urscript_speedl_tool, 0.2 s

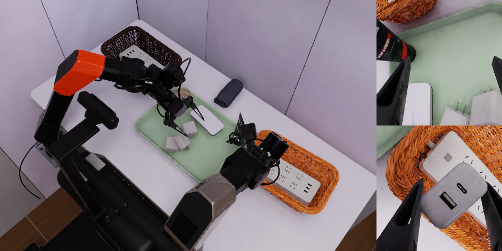R 207 942 506, 24 74 63, 93 -36 6, 47. L 15 947 614, 69 56 -47, -71 39 -59, 70. Camera 1115, 0 84 55, 100 0 0

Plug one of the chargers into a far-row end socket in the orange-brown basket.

speedl(in_tool([-0.019, 0.064, 0.027, -0.25, -0.26, 0.64]), a=5) # right
rq_move(249) # right
speedl(in_tool([-0.022, 0.006, -0.026, 0.11, -0.17, -0.37]), a=5) # left
rq_move(64) # left
